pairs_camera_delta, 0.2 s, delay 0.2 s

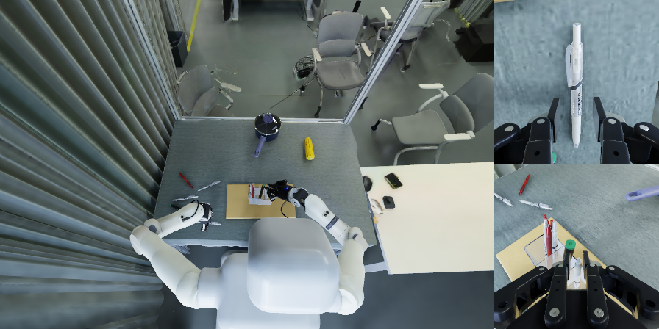R 107 115 1187, -61 -14 78, 67 -63 40, 20. L -211 305 1234, -6 46 89, -10 88 -46, 34. Camera 1259, -2 -47 -88

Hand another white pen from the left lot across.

R: position x=+7 y=-9 z=-35 rotation rx=-0.1 ry=-0.5 rz=+0.5 grip=+3 | L: position x=+1 y=+7 z=+11 rotation rx=-0.4 ry=-0.5 rz=+0.0 grip=-22
